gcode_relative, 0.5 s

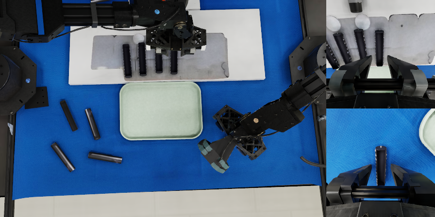R -180 -190 17, 0 0 -100, 78 62 0, 42. L 53 -33 75, -1 0 -100, -4 -100 0, 32. Camera -268 10 925, 19 -1 -98, -4 -100 0

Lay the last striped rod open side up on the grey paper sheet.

T1 G91 G1 X-0.4 Y-0.5 Z0.1 A0.0 B0.0 C0.0 S42.1
T2 G91 G1 X-0.2 Y-0.3 Z-0.8 A0.0 B0.1 C0.1 S32.7
